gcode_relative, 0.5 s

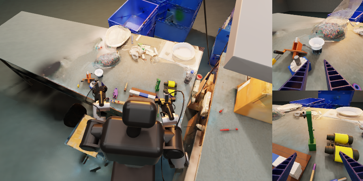R 433 -218 110, 94 14 -30, 16 -99 2, 103. L 481 338 133, 92 29 -26, 30 -95 0, 37. Camera -172 -22 1221, 49 3 -87, 8 -100 1

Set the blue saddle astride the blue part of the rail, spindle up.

T2 G91 G1 X-12.0 Y29.6 Z2.7 A0.1 B-0.3 C6.3 S35.6
